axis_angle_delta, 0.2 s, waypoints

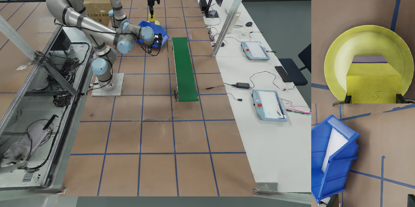R 377 -141 240, 0 67 -75, -1 -75 -67, 87. L 374 514 125, -1 0 -100, 18 -98 0, 52. Camera 433 -1118 967, -1 50 -87, 100 0 -2

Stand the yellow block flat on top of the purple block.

right position: 0.0 0.0 0.0; gripper: 8.8
left position: 0.1 0.0 -0.3; rotation: -0.14 -0.99 0.01 0.2; gripper: 8.2
